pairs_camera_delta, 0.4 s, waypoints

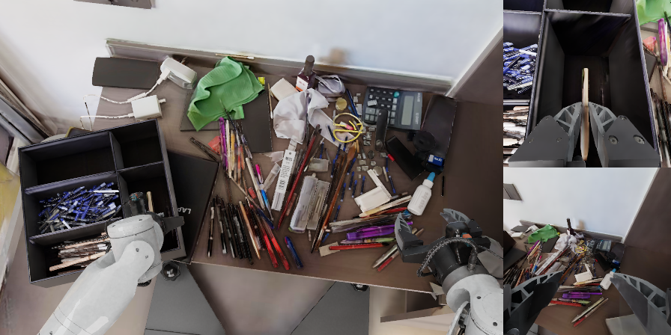R 315 94 932, -13 -57 81, 99 -13 6, 79. L -219 118 1120, -8 -8 99, 97 -22 6, 9. Camera 1148, 0 -32 -95

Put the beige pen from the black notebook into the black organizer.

L: position x=+1 y=-1 z=+0 rotation rx=+0.2 ry=+0.0 rz=+0.0 grip=+13
